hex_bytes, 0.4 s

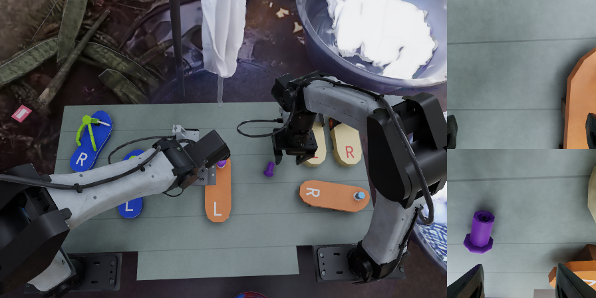R 190 739 212, -3 93 -37, 100 3 -1, 53. L -78 721 177, -6 97 24, 100 6 2, 97. Camera 883, 2 95 31, 100 -2 0

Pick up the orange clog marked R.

7148EC80D6DC82C49641D800800800800800800000
